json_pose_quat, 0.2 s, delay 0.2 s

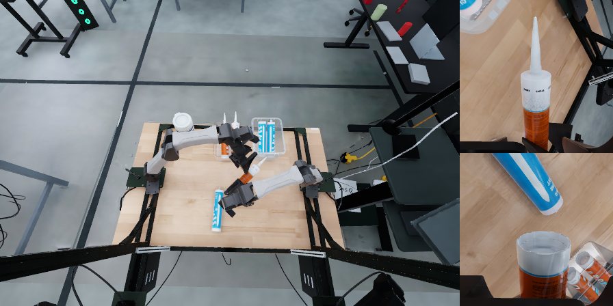R -55 -40 135, 39 21 -90, 59 69 42, 43. L 4 -42 198, -37 -48 -79, -62 -51 60, 74. Camera -291 23 1052, 41 0 -91, 2 -100 2
{"right": {"position": [-0.055, -0.040, 0.135], "rotation": [0.149, 0.351, 0.908, 0.173], "gripper": 0.043}, "left": {"position": [0.004, -0.042, 0.198], "rotation": [0.311, 0.864, -0.388, -0.075], "gripper": 0.074}}

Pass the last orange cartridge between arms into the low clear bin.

{"right": {"position": [-0.055, -0.040, 0.138], "rotation": [0.147, 0.352, 0.908, 0.176], "gripper": 0.032}, "left": {"rotation": [0.312, 0.864, -0.388, -0.074]}}
